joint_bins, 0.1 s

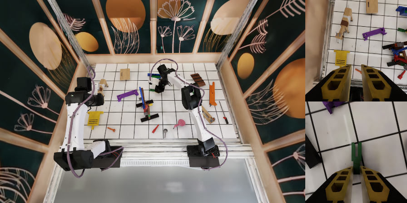R joints 27 143 123 -54 -20 -48, 467 -23 24, 8 41 -91, 97 -23 -2, 13. L joints 5 63 70 -69 0 0, 248 326 237, 47 4 -88, 9 -100 1, 17. Camera -182 3 951, 51 1 -86, -1 -100 -1

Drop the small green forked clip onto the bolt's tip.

128 128 129 128 128 128 0 128 128 128 128 128 128 46
